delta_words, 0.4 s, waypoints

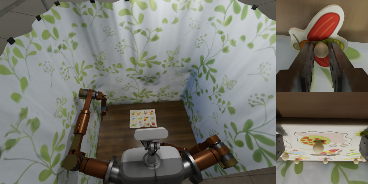R 75 1274 535, -2 71 71, -100 0 -3, 65. L -422 1230 681, -29 95 -6, 21 0 -98, 11. Camera 1298, -2 78 62, 100 2 0

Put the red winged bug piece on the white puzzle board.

R down 2 near 2 tipnear 1 cw 1 close 1 L right 5 up 5 tipaway 0 close 11
